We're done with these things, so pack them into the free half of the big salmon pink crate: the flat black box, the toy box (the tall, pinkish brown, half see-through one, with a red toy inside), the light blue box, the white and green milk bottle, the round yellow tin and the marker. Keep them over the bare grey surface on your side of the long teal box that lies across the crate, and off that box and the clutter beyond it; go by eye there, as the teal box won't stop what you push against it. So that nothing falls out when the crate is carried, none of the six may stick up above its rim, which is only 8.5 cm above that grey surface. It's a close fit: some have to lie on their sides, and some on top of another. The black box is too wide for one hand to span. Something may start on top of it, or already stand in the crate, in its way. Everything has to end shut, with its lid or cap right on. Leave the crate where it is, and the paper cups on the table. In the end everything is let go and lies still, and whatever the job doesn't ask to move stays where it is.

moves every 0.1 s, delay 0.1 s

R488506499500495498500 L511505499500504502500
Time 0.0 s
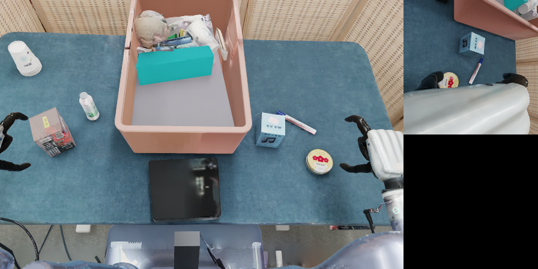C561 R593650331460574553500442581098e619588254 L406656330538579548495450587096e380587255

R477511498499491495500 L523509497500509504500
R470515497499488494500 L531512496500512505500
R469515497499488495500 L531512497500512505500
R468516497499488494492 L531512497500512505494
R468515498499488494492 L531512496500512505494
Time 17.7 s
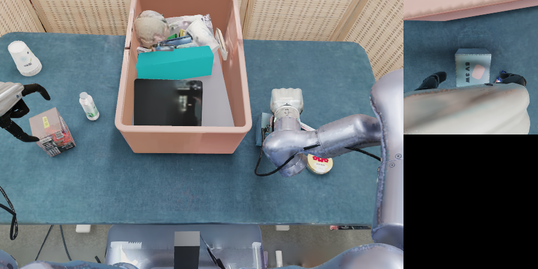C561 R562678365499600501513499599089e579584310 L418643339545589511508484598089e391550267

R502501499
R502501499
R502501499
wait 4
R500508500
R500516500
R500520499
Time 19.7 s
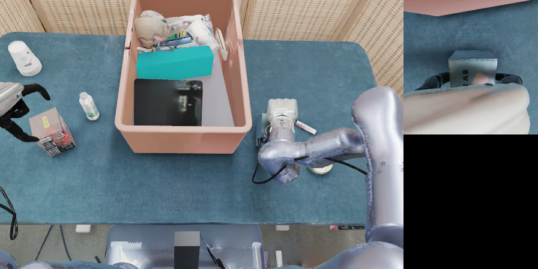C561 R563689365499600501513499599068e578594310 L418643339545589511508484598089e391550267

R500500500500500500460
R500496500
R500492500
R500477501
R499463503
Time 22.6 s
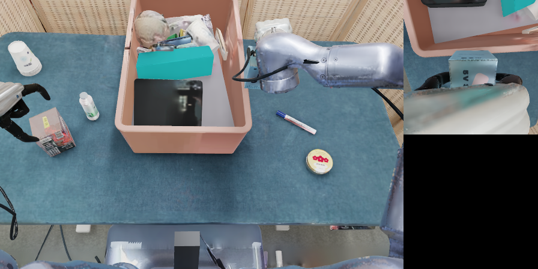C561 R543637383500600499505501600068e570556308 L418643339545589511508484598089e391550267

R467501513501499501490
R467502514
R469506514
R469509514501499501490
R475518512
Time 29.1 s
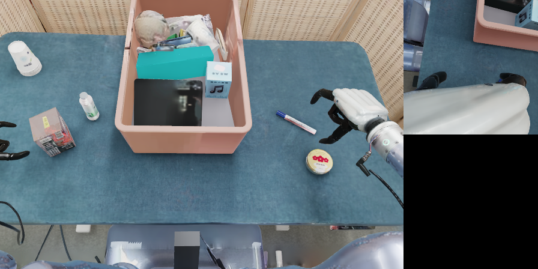C561 R576643341455589509489484598089e614557257 L385685346574543551443500582090e386606266

R505500498
hold
hold
hold
L508504505
L516509509
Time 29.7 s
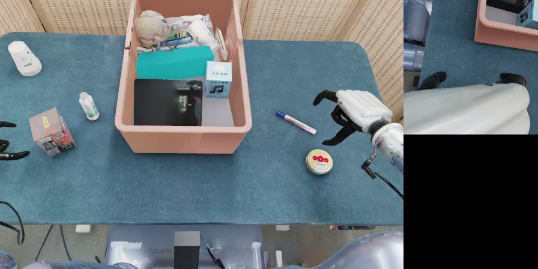C561 R577643341455589509489484598089e614556255 L385685346574544551443500582090e386606266

L523512511
L523513510
L519511509
L518510508
L513507506
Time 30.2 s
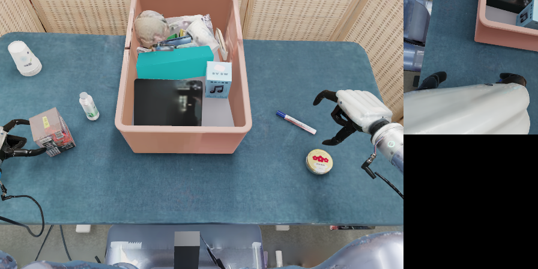C561 R577642341455589509489484598089e614556255 L394690351574544551443500582090e389610269

L511505505
L505503502500500500460
L503502500500500500460
L501501500500500500460
L501501500500500500460
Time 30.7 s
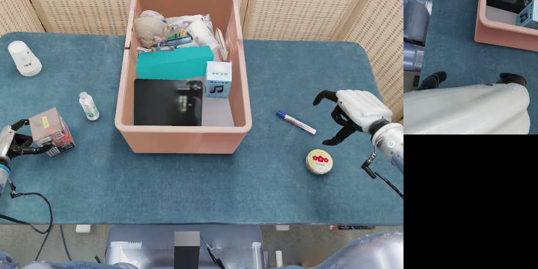C561 R577642341455589509489484598089e614556255 L397692353574544551443500582073e390612270

L501501499500500500460
L501501499500500500460
L501497499
L501493499
L499478500
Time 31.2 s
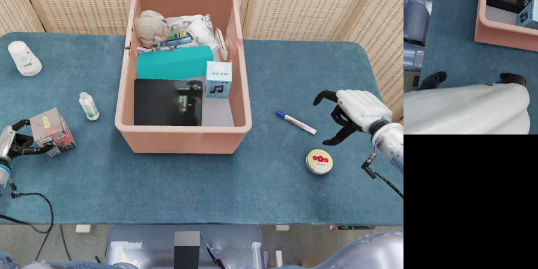C561 R577642341455589509489484598089e614556255 L398692353574544551443500582073e390611270

L497464501
L495472502
L494488502
L498498500
hold
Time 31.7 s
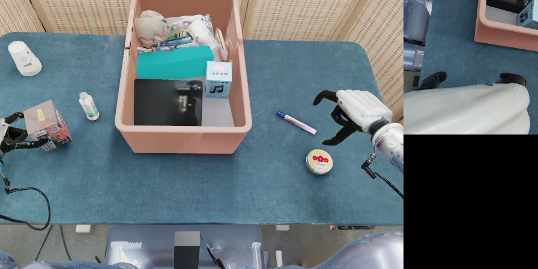C561 R577642341455589509489484598089e614556255 L397683353574544551443500582073e386603269

hold
L498498500
hold
hold
hold
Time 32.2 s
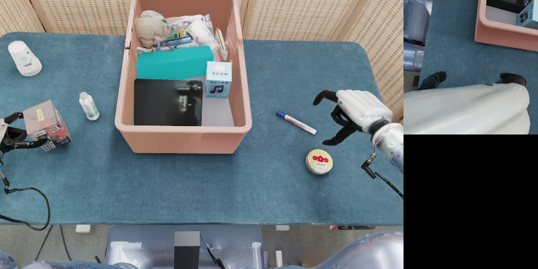C561 R577642341455589509489484598089e614556255 L397682353574544551443500582073e386602269

hold
L507488500502503503490
L513475500503506506490
L519468501506509509490
L523468502507511511490
L528471502508512512490
L528472502508513513490
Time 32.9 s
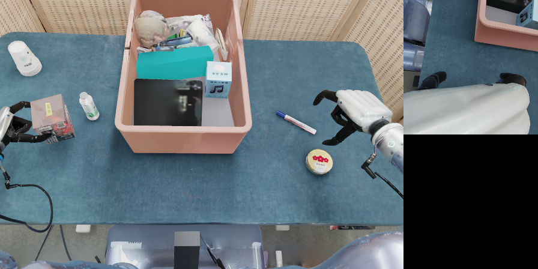C561 R577642341455589509489484598089e614556255 L406670353574551545456485589073e384595269

L528473502507513513490
L527473502507513513490
L527473503508513512490
L527473503508513513490
L528473503507513513490
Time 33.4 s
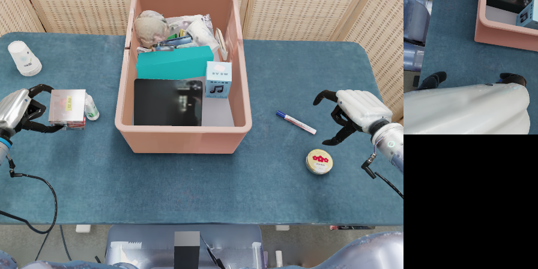C561 R577642341455589509489484598090e614556255 L420657354569562536482466592073e384587272

L528473504507513513490
L528474505508513513490
L528475505508513512490
L529476505507513512490
L529478505507512512490
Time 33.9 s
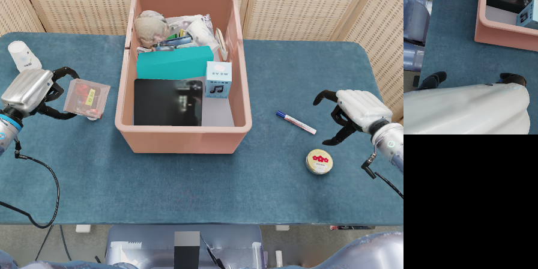C561 R577642341455589509489484598090e614556255 L434644356561573530512454588073e385578277

L530480505507512512490
L530482505507512512490
L532485505507513512490
L534488505507513512490
L535491505507513512490
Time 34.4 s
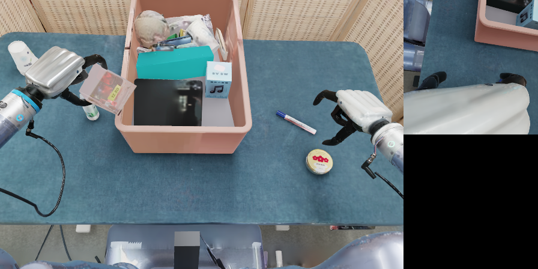C561 R577642341455589509489484598090e614556255 L449635358550582528540449576073e389570282

L536493505507512511490
L536496504507512511490
L536498504506512510490
L537500504506512510490
L537501504506511510490
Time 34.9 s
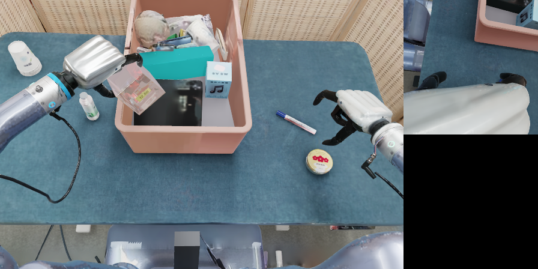C561 R577642341455589509489484598090e614556255 L466633361539587529564451559073e395566290

L537503503506511509490
L536504503506511509490
L536505503506511510490
L537504503506511509490
L537505503505511509490
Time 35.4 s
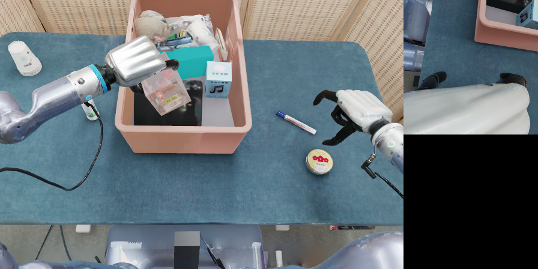C561 R577642341455589509489484598090e614556255 L483634363530590533582458540073e402566298

L537506502505511509490
L537507502506510509490
L536508501506510509490
L536509501505510509490
L536509502506510510490
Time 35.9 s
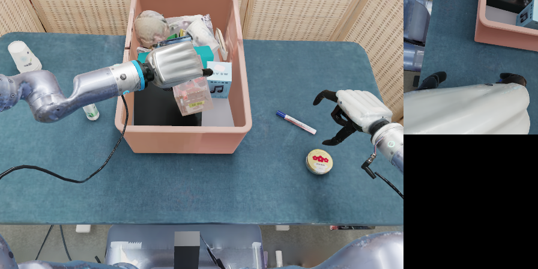C561 R577642341455589509489484598090e614556255 L501637364521590537593469521073e413567306

L535513501505510509490
L534515500505510509490
L520511499503506506490
L515512499502505504490
L513516502503504504490
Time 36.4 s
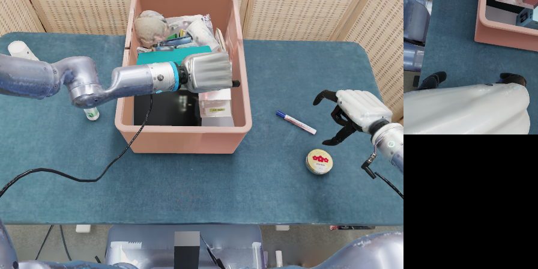C561 R577642341455589509489484598090e614556255 L515642365515590541598480506073e425569312

L516518499503505505490
L510511498501503503490
L504510499
L501512500
L501513499
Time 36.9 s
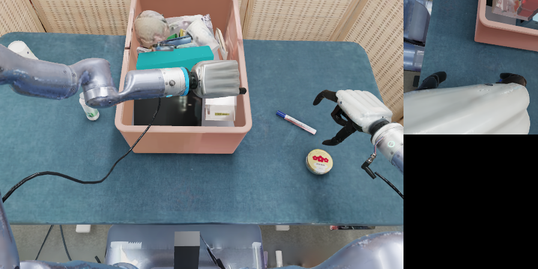C561 R577642341455589509489484598090e614556255 L519648365513589543599485501073e430572314

L501510500
L501509500
L500509500
L500509499
L500508500
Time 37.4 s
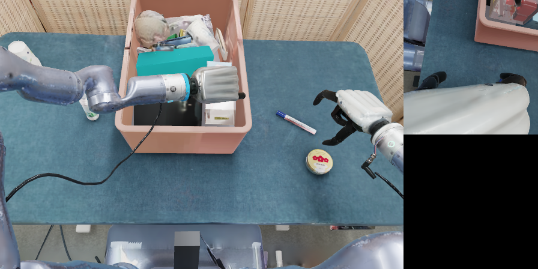C561 R577642341455589509489484598090e614556255 L520653365513589543599485501073e431576315

L500505500
L500503500
hold
hold
L500510499
L500519498499501501490
